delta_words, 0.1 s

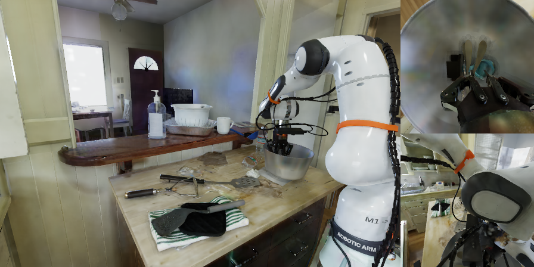R 439 411 1003, 2 97 -26, -100 0 -6, 30. Camera 488, 1 26 97, 100 -3 0

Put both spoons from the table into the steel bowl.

R up 20 near 1 tipaway 0 close 1
